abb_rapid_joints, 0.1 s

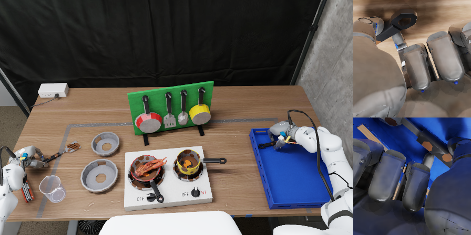R joints -25 -56 -29 -56 -51 31 16, 611 -475 15, 2 -19 -98, -100 2 -3, 25, tips -62 -146 232, -58 -178 232, -30 -144 134, -9 -147 130, 10 -154 122. L joints 57 52 2 -75 29 2 -15, 554 551 8, 14 -15 -98, 75 66 0, 14, tips -57 157 221, -58 181 223, -30 153 127, -9 155 123, 10 161 115. Camera -88 3 1013, 66 -3 -75, -4 -100 0
T_ROB_R: MoveAbsJ [-25.0,-55.6,-29.2,-56.5,-51.1,31.3,15.7], vmax, fine, tool0;
T_ROB_R: g_MoveTo 25.0;
T_ROB_R: Set_thumb [-61.7,-145.7,231.7];
T_ROB_R: Set_index [-57.7,-178.3,231.9];
T_ROB_R: Set_middle [-29.8,-144.4,133.8];
T_ROB_R: Set_ring [-9.0,-146.6,130.4];
T_ROB_R: Set_little [10.0,-153.6,122.4];
T_ROB_L: MoveAbsJ [56.9,52.2,1.8,-74.6,28.9,2.2,-15.4], vmax, fine, tool0;
T_ROB_L: g_MoveTo 13.8;
T_ROB_L: Set_thumb [-57.0,157.0,220.9];
T_ROB_L: Set_index [-58.0,181.4,223.1];
T_ROB_L: Set_middle [-30.0,153.3,127.4];
T_ROB_L: Set_ring [-9.1,155.0,123.5];
T_ROB_L: Set_little [10.2,160.8,115.3];

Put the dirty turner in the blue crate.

T_ROB_R: MoveAbsJ [-25.3,-56.2,-28.7,-57.6,-50.5,31.2,16.7], vmax, fine, tool0;
T_ROB_R: g_MoveTo 27.4;
T_ROB_R: Set_thumb [-61.3,-146.4,231.4];
T_ROB_R: Set_index [-57.5,-177.8,231.7];
T_ROB_R: Set_middle [-29.8,-144.3,134.0];
T_ROB_L: MoveAbsJ [57.4,52.6,1.3,-75.7,28.5,2.7,-16.0], vmax, fine, tool0;
T_ROB_L: g_MoveTo 0.0;
T_ROB_L: Set_ring [-9.0,155.0,123.6];
